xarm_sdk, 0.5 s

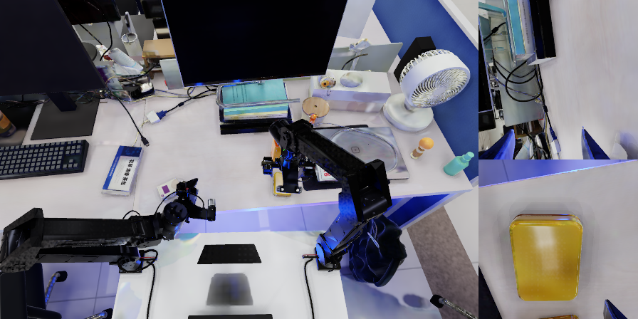R 254 -191 78, -1 0 -100, 8 100 0, 82. L 207 105 108, 89 -32 -33, -32 10 -94, 46. Camera -180 -46 914, 51 1 -86, -1 -100 -2
right.set_servo_cartesian([254.1, -190.7, 77.9, -179.8, -0.4, 175.3])
right.set_gripper_position(795)
left.set_servo_cartesian([207.0, 105.0, 108.4, -109.6, -0.9, -109.5])
left.set_gripper_position(444)

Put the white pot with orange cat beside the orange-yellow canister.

right.set_servo_cartesian([271.5, -234.0, 110.0, -179.8, -0.6, 175.4])
right.set_gripper_position(686)
left.set_servo_cartesian([207.0, 105.0, 108.5, -109.6, -0.9, -109.5])
left.set_gripper_position(436)
